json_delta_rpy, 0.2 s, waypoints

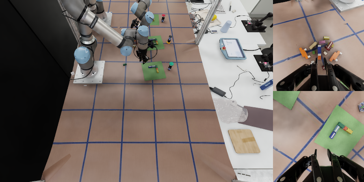R 463 -302 70, 1 -5 -100, 65 -75 5, 40. L 380 -15 65, -45 18 -87, 37 93 0, 25. Camera 416 -1107 1033, 0 47 -88, 100 1 0

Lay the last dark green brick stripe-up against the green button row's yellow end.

{"right": {"position": {"x": -97.6, "y": 11.9, "z": 1.0}, "rotation": {"roll": -3.1, "pitch": 2.1, "yaw": 31.5}, "grip": 0.52}, "left": {"position": {"x": -3.8, "y": -0.8, "z": -3.0}, "rotation": {"roll": 0.3, "pitch": 1.0, "yaw": 0.0}}}
